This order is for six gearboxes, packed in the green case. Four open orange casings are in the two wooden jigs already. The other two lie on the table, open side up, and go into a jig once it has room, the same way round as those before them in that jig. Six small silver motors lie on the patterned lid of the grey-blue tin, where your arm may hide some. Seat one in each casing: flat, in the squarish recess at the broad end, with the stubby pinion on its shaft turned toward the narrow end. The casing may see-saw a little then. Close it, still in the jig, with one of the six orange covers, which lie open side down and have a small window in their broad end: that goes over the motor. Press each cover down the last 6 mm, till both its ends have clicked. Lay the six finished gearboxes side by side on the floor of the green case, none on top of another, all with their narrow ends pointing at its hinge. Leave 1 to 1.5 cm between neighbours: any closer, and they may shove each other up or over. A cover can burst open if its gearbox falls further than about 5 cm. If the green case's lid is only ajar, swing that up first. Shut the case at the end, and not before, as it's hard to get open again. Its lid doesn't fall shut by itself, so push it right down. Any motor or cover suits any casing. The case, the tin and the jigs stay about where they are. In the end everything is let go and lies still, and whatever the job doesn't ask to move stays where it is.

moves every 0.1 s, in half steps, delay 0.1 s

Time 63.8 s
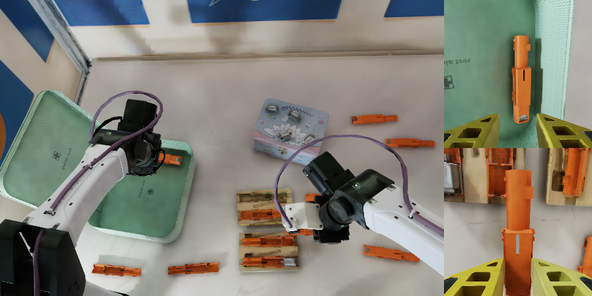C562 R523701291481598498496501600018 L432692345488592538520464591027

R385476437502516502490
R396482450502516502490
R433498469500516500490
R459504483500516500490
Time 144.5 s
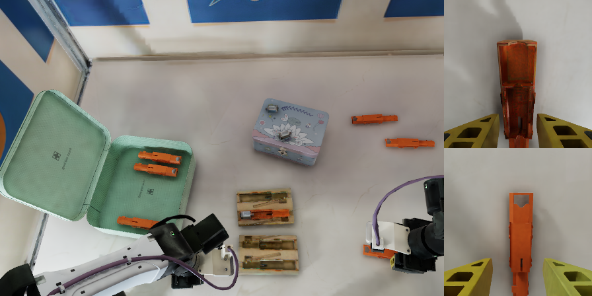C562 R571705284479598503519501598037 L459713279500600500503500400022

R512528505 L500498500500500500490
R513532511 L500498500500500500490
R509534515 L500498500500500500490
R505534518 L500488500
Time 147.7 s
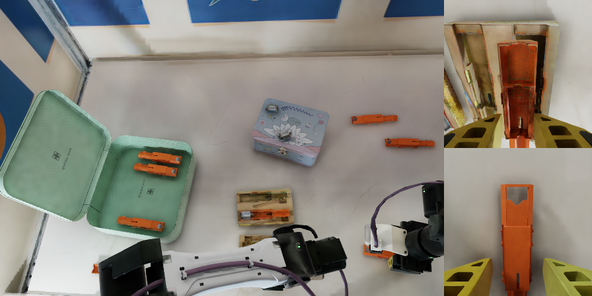C562 R573712285480598504520500598037 L504705281490598520493519402022

hold
R500500498498500498472 L500502500
R500500498498500498472 L500504498
R502500498498500498486 L498508498
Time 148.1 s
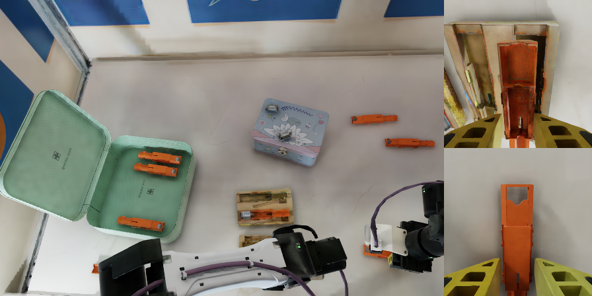C562 R573712285480598504520500598018 L504705281490598520493519402022

R502500500500500498492 L496510496
R502500500500500498492 L494514495
R502500500500500498492 L490516495
R502496500 L492514495
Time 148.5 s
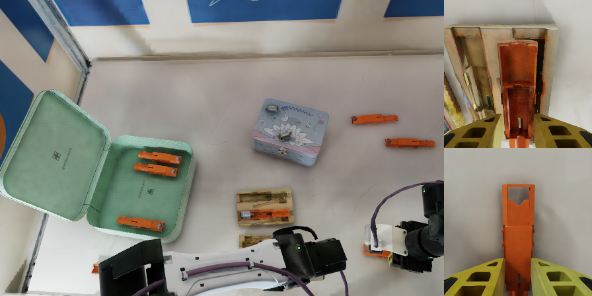C562 R573712285480598504520500598018 L504706281491598520493519402022

R502494500 L494512496
R502470500 L496510496
R502446500 L494510496
R502438502 L492510497
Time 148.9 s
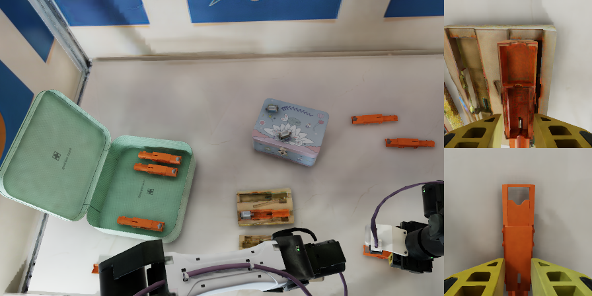C562 R573710285480598502520502598018 L504707281492598520493520402022

R500440502 L492508499
R500462494 L492506499
R499476492 L492506497
R500484496 L494506496
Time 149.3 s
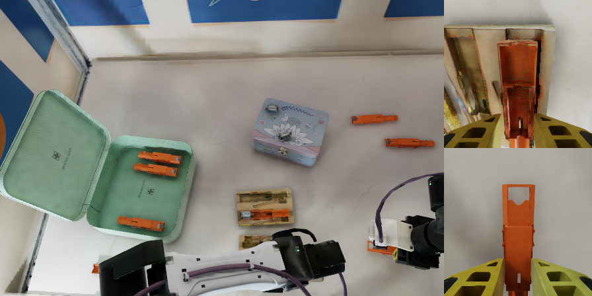C562 R573705285480598501520503598018 L504707280491598520493519402022

R502486502 L498504494
R502486506 L500502494
R502486506506500500490 L502502494
R502486506 L500502496
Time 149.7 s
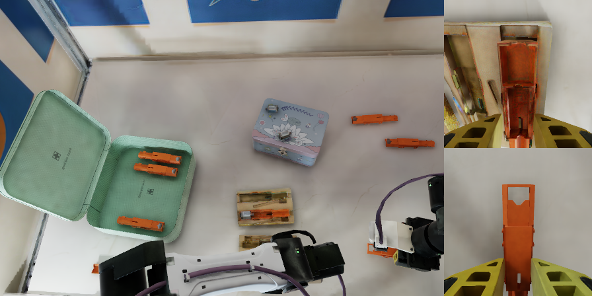C562 R573704284480598502520503598018 L504708280491598520493519402022

R502492506
R500496502
hold
L500502498496500500490
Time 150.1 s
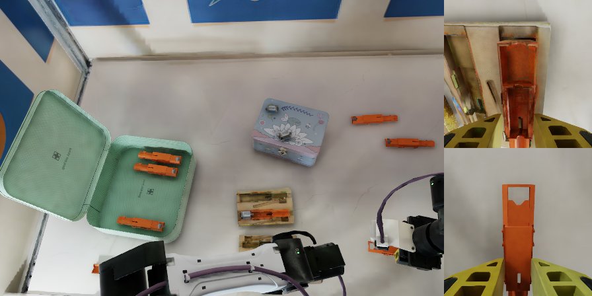C562 R573703285480598503520501598018 L504708280490598520493519402022

L500502498
L500504498492500501490
L500504498490500501490
L500506496488500499490
L502504496488500499490
L504502494488502499490
